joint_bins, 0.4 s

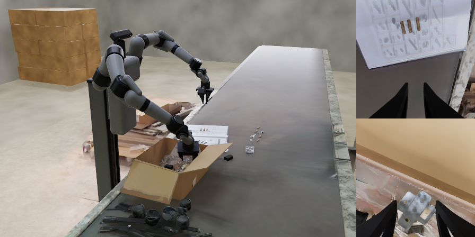R joints -58 46 -78 -76 7 -11 -56, 424 -175 60, -13 37 -92, 94 35 1, 46. L joints -70 84 -82 -103 2 10 -60, 350 392 176, 0 0 -100, -100 -2 0, 18. Camera 903 -1660 839, -32 89 -34, 94 34 0

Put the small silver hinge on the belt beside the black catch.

124 132 126 123 131 129 127 0 128 128 128 128 128 128 128 55
